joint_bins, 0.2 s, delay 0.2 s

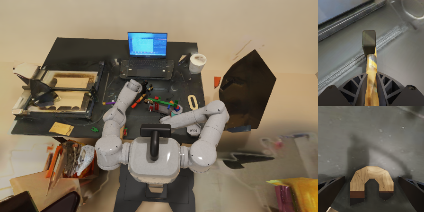R joints -8 -61 -36 -114 132 10 -54, 296 -38 17, 21 10 -97, 44 -90 0, 89. L joints 34 -77 -40 -34 -24 36 -29, 657 106 41, 47 -37 -80, -61 -79 1, 17. Camera -198 -22 1261, 50 2 -86, 5 -100 1

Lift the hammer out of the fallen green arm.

128 128 128 128 128 128 128 243 128 128 128 128 128 128 128 0
